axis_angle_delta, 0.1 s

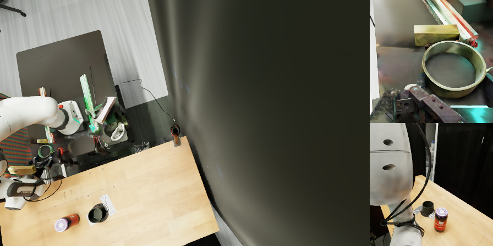R 138 -199 -8, -82 23 -52, 27 96 0, 74. Camera 492 629 1258, -23 7 -97, 28 96 0

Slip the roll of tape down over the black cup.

position: 0.2 -0.1 0.1; rotation: 0.00 -0.01 1.00 3.6; gripper: 6.1
